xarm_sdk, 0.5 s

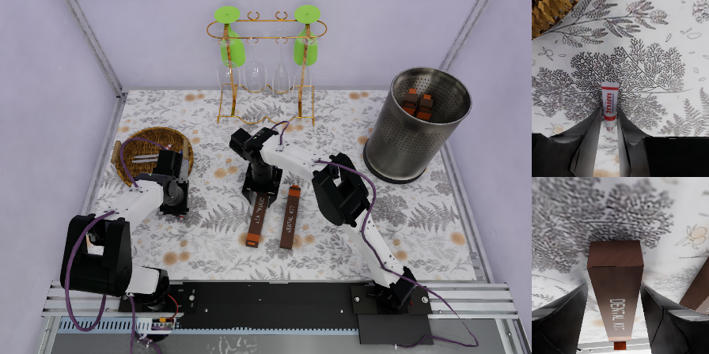R 286 40 13, -1 -1 -100, -19 -98 1, 52. L 245 278 19, 33 1 -95, 0 -100 -1, 15. Camera -171 14 943, 50 1 -86, 1 -100 -1
right.set_servo_cartesian([285.9, 40.4, 13.3, 179.4, 0.7, -11.2])
right.set_gripper_position(488)
left.set_servo_cartesian([245.2, 277.6, 19.0, -179.3, -19.1, -0.3])
left.set_gripper_position(144)

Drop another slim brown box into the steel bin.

right.set_servo_cartesian([284.7, 39.2, 12.2, 179.1, 0.6, -10.8])
right.set_gripper_position(338)
left.set_servo_cartesian([245.4, 276.5, 19.3, -179.6, -19.0, -0.6])
left.set_gripper_position(67)
